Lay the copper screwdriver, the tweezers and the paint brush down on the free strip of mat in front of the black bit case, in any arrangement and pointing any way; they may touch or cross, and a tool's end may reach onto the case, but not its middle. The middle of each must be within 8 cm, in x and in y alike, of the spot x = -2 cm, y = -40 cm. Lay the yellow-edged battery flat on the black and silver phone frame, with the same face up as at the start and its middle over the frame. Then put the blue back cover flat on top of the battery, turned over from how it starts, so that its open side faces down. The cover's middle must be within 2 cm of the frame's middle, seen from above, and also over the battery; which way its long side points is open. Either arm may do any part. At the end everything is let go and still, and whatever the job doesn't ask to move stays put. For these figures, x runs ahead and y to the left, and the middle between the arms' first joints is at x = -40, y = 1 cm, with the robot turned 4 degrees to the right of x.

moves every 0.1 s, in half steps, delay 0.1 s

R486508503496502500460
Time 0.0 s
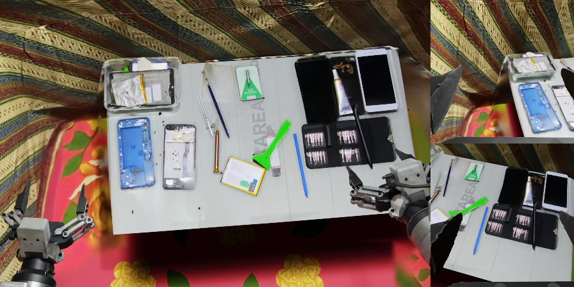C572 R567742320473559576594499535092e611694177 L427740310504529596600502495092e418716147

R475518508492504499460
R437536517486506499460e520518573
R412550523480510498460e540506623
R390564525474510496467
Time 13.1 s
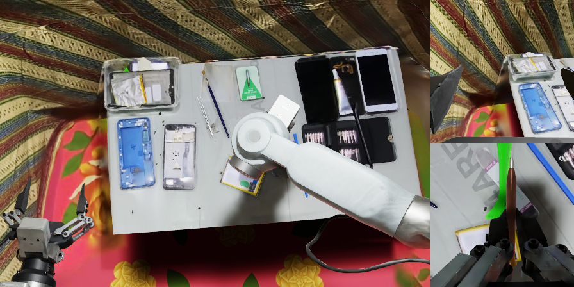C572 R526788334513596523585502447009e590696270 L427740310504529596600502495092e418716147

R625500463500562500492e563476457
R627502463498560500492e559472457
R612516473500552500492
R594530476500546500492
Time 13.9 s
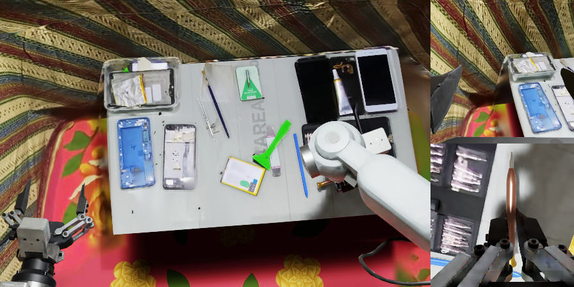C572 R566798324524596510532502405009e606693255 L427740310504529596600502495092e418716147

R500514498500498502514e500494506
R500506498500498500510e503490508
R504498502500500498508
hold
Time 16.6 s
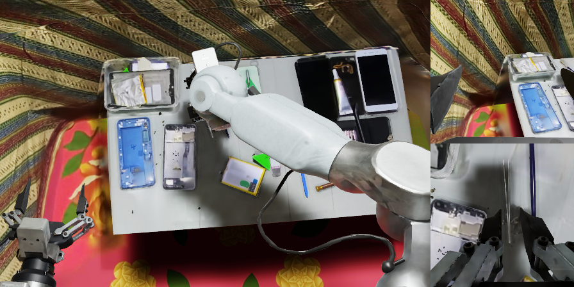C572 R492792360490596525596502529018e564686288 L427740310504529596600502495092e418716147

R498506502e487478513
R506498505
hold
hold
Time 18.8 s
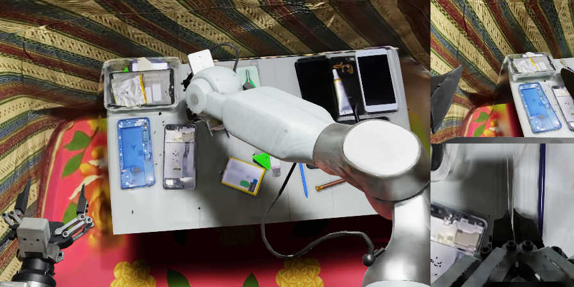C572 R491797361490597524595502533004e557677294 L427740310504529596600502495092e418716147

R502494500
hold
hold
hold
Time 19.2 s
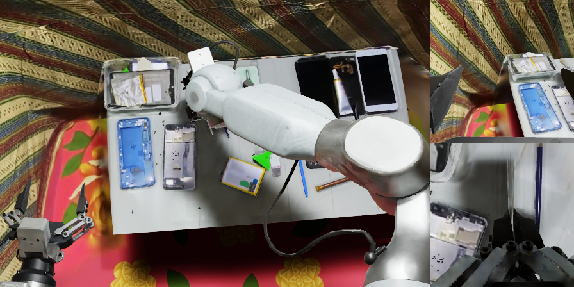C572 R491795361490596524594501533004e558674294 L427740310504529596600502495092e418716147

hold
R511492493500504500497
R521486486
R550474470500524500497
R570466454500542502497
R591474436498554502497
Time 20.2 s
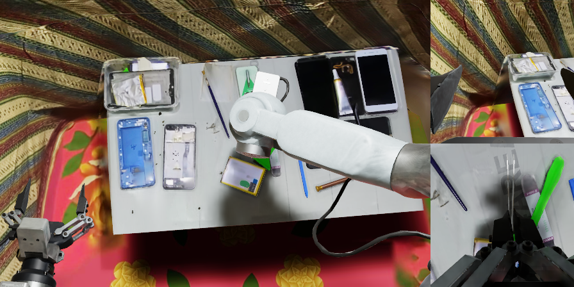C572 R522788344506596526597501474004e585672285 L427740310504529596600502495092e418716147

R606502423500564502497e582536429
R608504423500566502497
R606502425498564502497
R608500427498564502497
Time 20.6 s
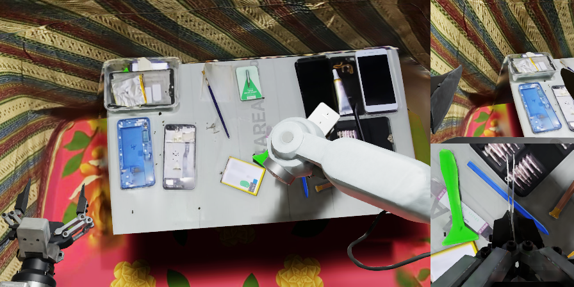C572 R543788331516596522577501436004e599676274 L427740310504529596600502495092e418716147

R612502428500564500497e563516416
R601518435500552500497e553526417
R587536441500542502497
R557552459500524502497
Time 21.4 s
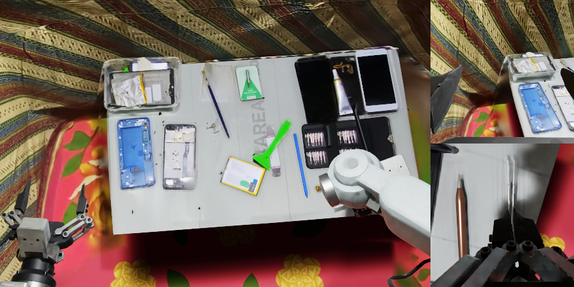C572 R574800312524596510533501406004e614683252 L427740310504529596600502495092e418716147

R498502500500500500515
R498498504502500500512
R498500502500500500505e500508494
hold
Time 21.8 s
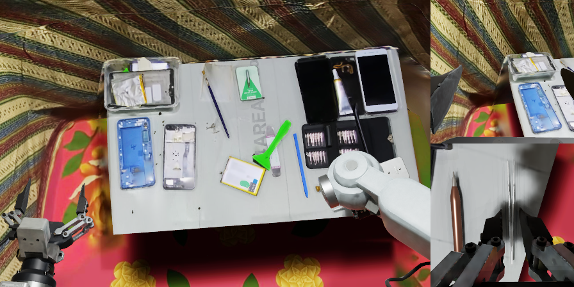C572 R574800311524597510533501406017e614685250 L427740310504529596600502495092e418716147

hold
hold
hold
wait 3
R500482502
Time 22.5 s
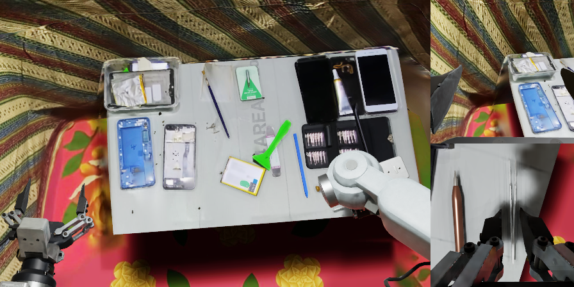C572 R574801312524597510533501406018e614685250 L427740310504529596600502495092e418716147

R500466500
R480444520502486500500
R459430536502472500500
R421448559502452502500e481502532
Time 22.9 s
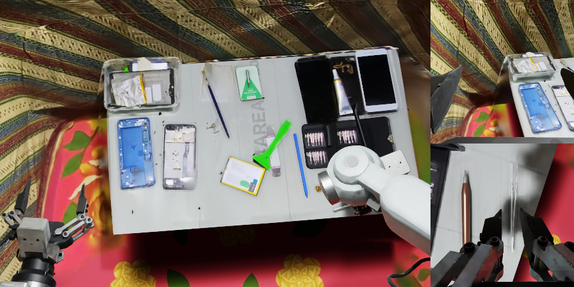C572 R572793313524596510539500408018e614684251 L427740310504529596600502495092e418716147

R396470575502440502500e462518549
R380488580500436502500
R387494588502434500500
R387500586502432500500
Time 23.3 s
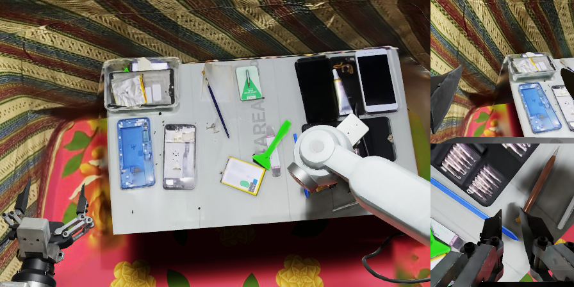C572 R551788327516597520575501434018e606686261 L427740310504529596600502495092e418716147

R387498586500434500500
R387498588500434500500
R389498592502434500500
R393500589502436498500
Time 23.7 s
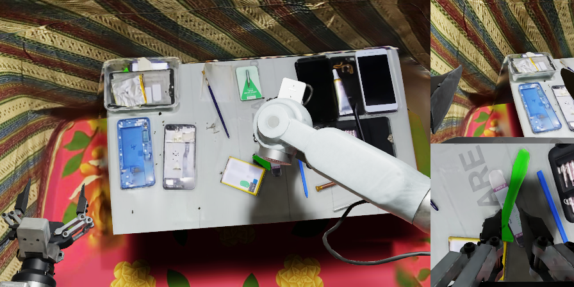C572 R526788344503597525598502479018e591687275 L427740310504529596600502495092e418716147

R393502589502436498500
R401512583500442500500
R416522575500450498500
R450526554500472496500
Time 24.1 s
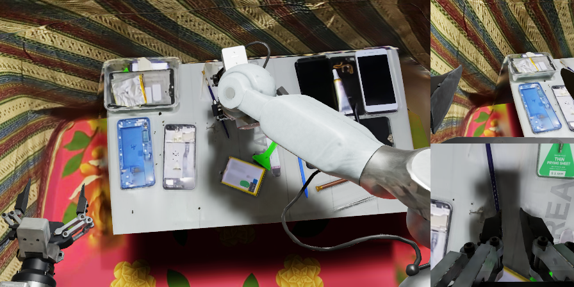C572 R503790360490597524597504526018e573685286 L427740310504529596600502495092e418716147

R483520542503488494500
R502512522
R504506506e491490507
Re496488504
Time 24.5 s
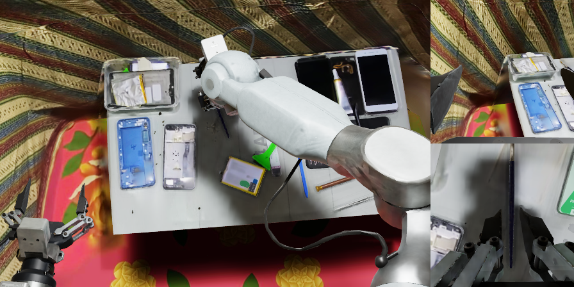C572 R497793366490596524594501535018e562681292 L427740310504529596600502495092e418716147

R502498504
R498496504
R498496502
R498498502
hold
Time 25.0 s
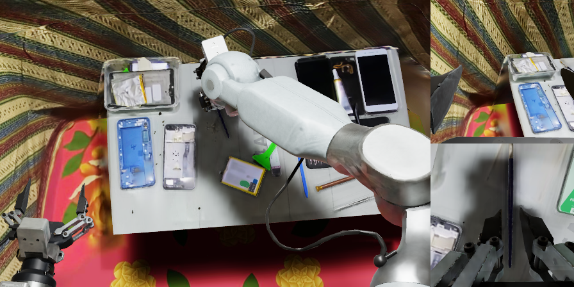C572 R498794366490597524594501535018e561679292 L427740310504529596600502495092e418716147

hold
R500508502
R498516504
R501530508500502500500
R502542506e464502505
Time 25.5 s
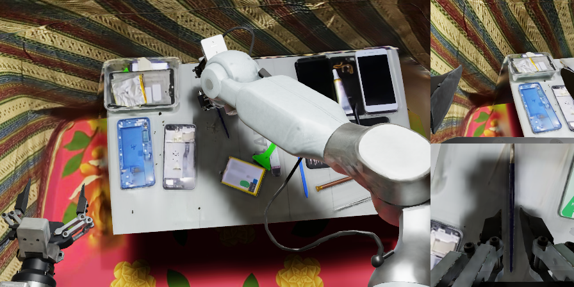C572 R497795367489596525594502535018e559679292 L427740310504529596600502495092e418716147

R504536504e468494507
R509520507
R510514503500500498492
R510514497500500498492
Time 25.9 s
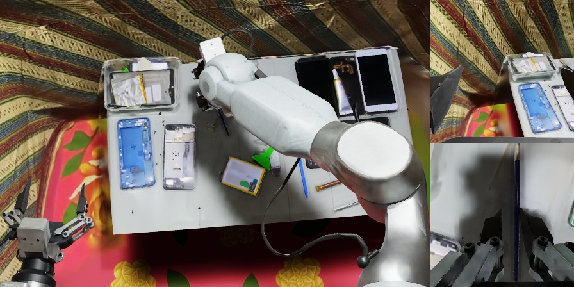C572 R496799369489596525594502534017e554679293 L427740310504529596600502495092e418716147

R507514493498500498485
R503514492498500500489e488490505
R501510490498500500495e489484507
R505504492
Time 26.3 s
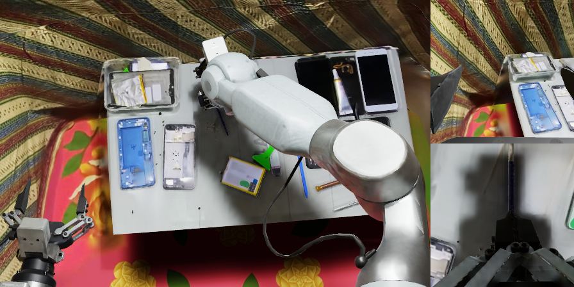C572 R497800370489596525594502533000e554678294 L427740310504529596600502495092e418716147

R503490492
R503478492
R502470496
R500470498
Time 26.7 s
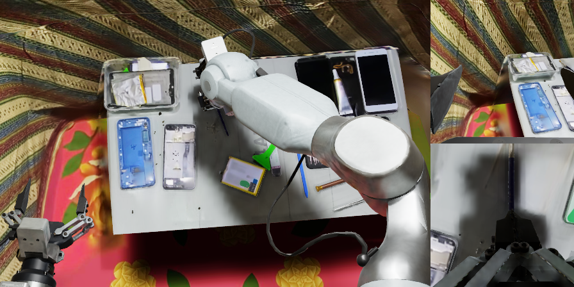C572 R497797368490596524594502534000e554675295 L427740310504529596600502495092e418716147

R500484498e500476506
R502494498e496484504
R504500500
hold
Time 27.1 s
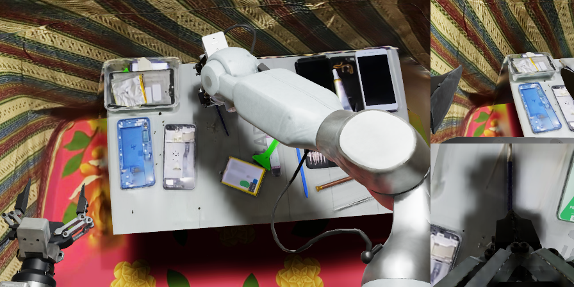C572 R497794368489596524594502534000e555672295 L427740310504529596600502495092e418716147

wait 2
R500508500500500500520
R500514502500500500520
R500514502500500498517
R502514502500500498506
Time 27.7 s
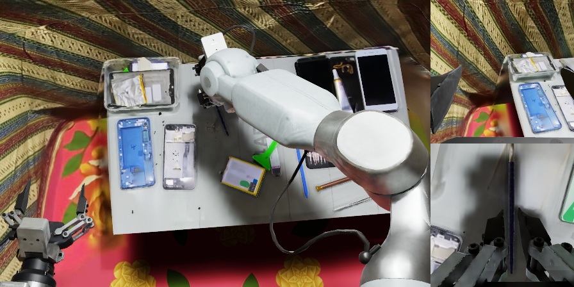C572 R497795369489596524594502534016e554672295 L427740310504529596600502495092e418716147

R500514502
R504514502e484496503
R502514502e482496503
R505512508
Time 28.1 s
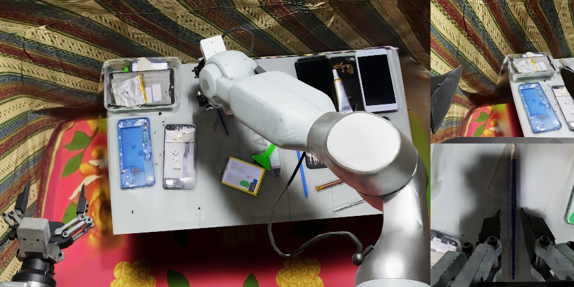C572 R496798368489597524594502534019e552673295 L427740310504529596600502495092e418716147

R503508508
R502510502
R502510498
R502510498
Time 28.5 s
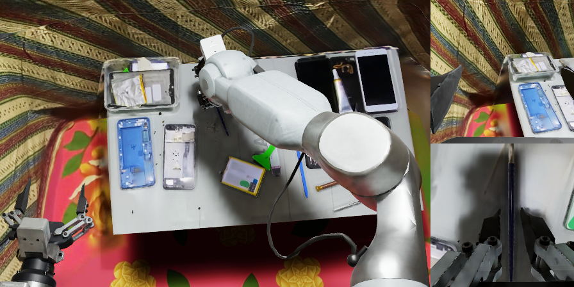C572 R497799370490596524594501534019e550674295 L427740310504529596600502495092e418716147

R502510500
R500510500
R502510498
R502512498e488498501
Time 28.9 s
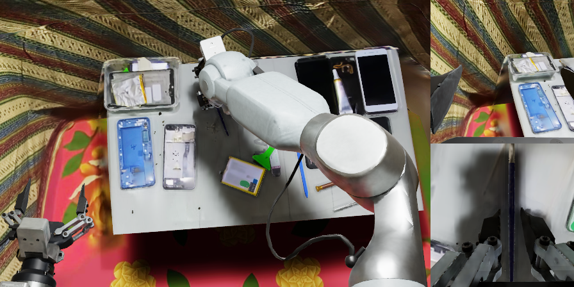C572 R497801370490596524594501534019e549675295 L427740310504529596600502495092e418716147

R500500500
R500500500500500500500
R500506498
R500504498
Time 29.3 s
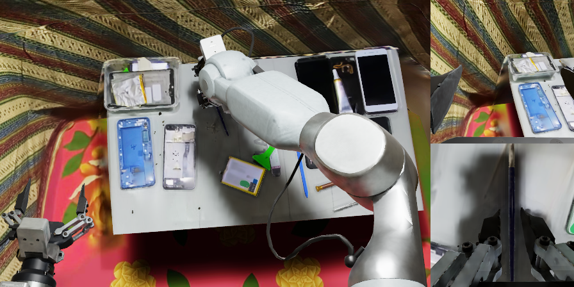C572 R496800371489596525594502534019e549674295 L427740310504529596600502495092e418716147

R501504492498500500490
R505506488498500498490
R505506490498500498483
R502506496498500500488
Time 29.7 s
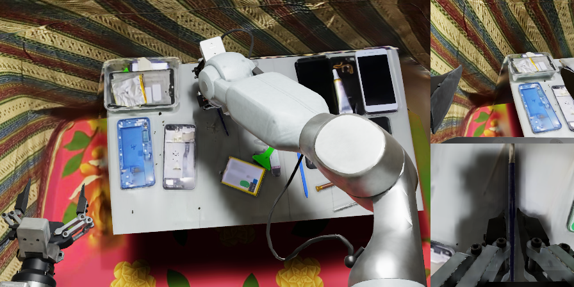C572 R497801370490596525594501534009e549675295 L427740310504529596600502495092e418716147

R502502496498500500495
R502498496
R502484496
R502472498
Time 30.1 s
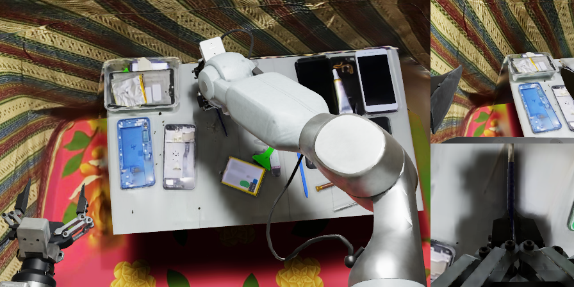C572 R497801369490597524594501534005e549674295 L427740310504529596600502495092e418716147

R500466502
R498468500
R500482498e504478504
R500492500e498486504
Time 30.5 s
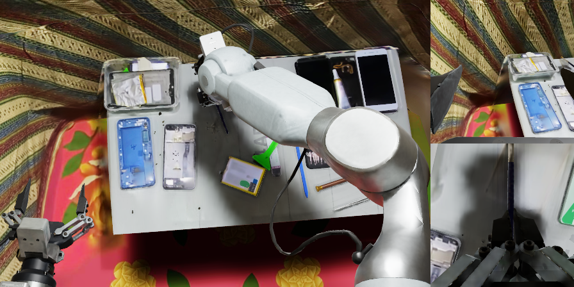C572 R497796369490597524594501534005e551671296 L427740310504529596600502495092e418716147

hold
hold
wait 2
R509492493500502500496
R519486484500506500496
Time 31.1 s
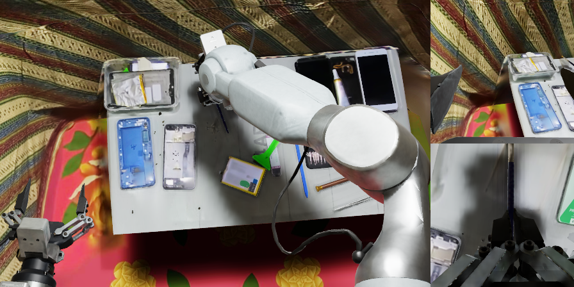C572 R497794369490597524594501534005e553668296 L427740310504529596600502495092e418716147

R551476468500526500496
R570468452500542502496
R589474432500554502496
R596484422500560502496
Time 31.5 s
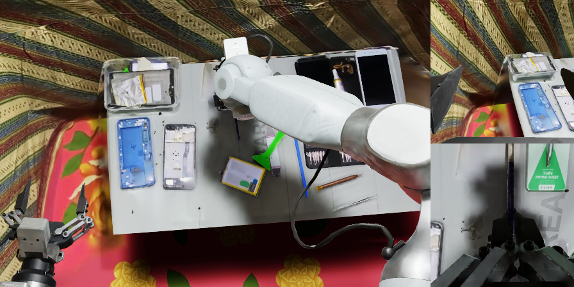C572 R507790364495596526599501516005e563664295 L427740310504529596600502495092e418716147

R599496415498562502496
R600498419498564502496e602536445
R600500419498564500496e599552436
R599504415496566504496
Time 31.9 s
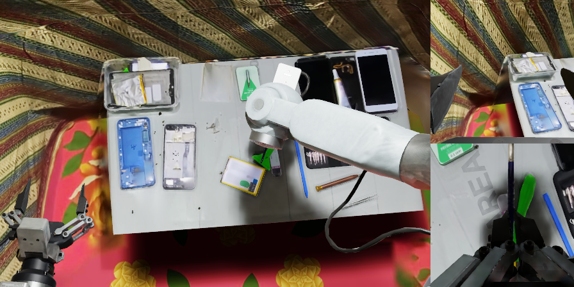C572 R531788348510596526593501463005e585666286 L427740310504529596600502495092e418716147

R598502420498564504496
R606502423500564500496e576536425
R604504421498564500496e573544418
R604506419498566502496
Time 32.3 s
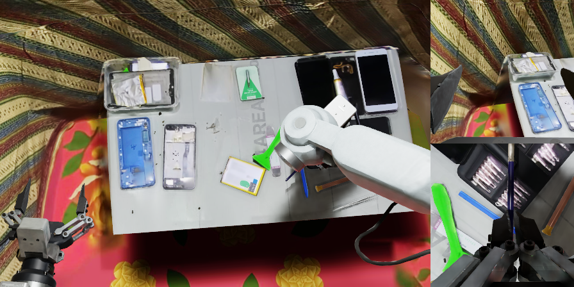C572 R553788333520596519565501424005e601672273 L427740310504529596600502495092e418716147

R593518432500556502496
R583532441500542500496e541532432
R557552457498522500496e522548446
R534564471498508502496
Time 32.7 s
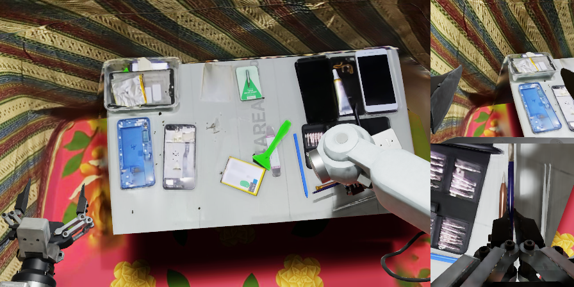C572 R570792321525596511535502406005e611678260 L427740310504529596600502495092e418716147

R517548487
R509530493e495532484
R500512500500500500514e497530482
R500504496498502500514
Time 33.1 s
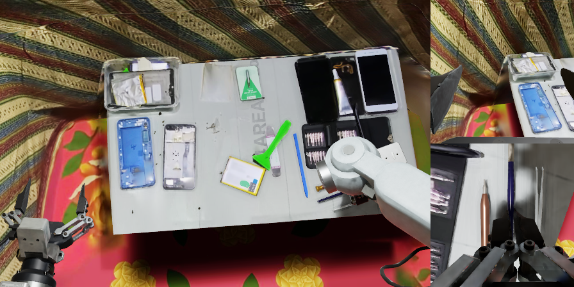C572 R573800318524596511533502406006e611684256 L427740310504529596600502495092e418716147

R500498500500500500511
hold
hold
hold
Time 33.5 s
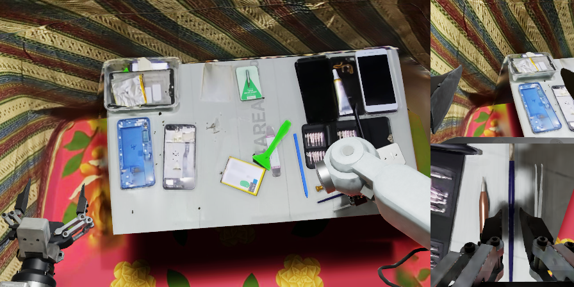C572 R573800318524596510533502406017e611685255 L427740310504529596600502495092e418716147

R504500500
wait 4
R500488500 L504508506498500500493
R500474500 L507516509496498500493
R486454503500506504500 L516536523492496499495
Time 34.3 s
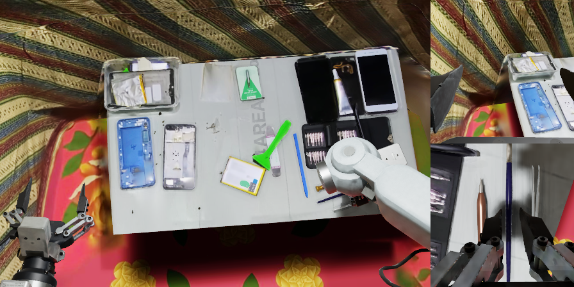C572 R574799317524596510533501406017e611685254 L428741311504530595600502495089e418717148

R473440508501512510500e509498487 L527554532488494497500e488532547
R443448513501518516540e499516488 L536572545484494497500e489542565
R423464512502524522540 L544586550480494500500
R391482511500530528540 L545590554480492498500
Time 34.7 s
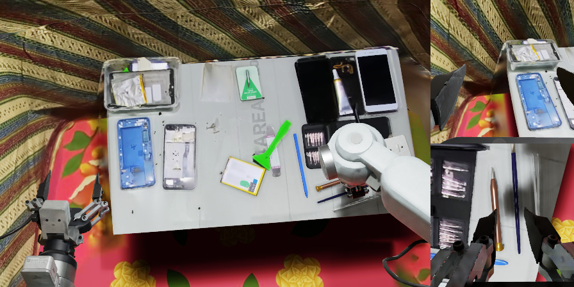C572 R566789319518598508523504403036e612686252 L433753318500539592600501500086e418724158

R377492516501536532537 L547590554480492498500e513546589
R369498517501538534525e451586490 L543592557478492498500e504540594
R373500517501538532514e442602477 L547594556478494498500
R366506511499540536500 L545594554480494498500
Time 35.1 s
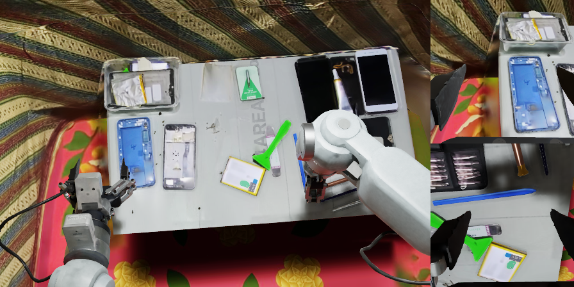C572 R542787323497600508497508400079e604698252 L441771329495552585600500506086e423733176

R369508515499538534500 L542596551478492498500e526524592
R380518510497536534500 L534584541482492500500e507516584
R390526505497534532500 L531568538486496501500
R434526505499520516500 L522552522490498501500
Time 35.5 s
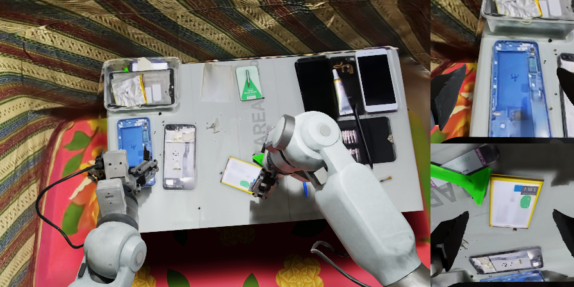C572 R517789326477597512471505404082e583723242 L449787339491563577599500512086e429737192

R454520498497510510500 L513534515e483500534
R484510501 L504518504e473498518
R494504499 L500506502
hold
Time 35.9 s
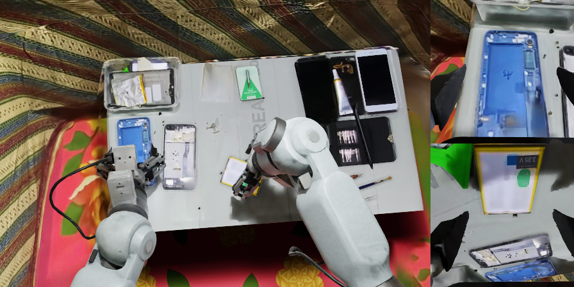C572 R510792327472595513464502407082e572729238 L451793342490565575599500512086e428738199

hold
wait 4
R496510502 L498510504
R492520505500498500500 L499520510
R487534507 L499534516e468496531
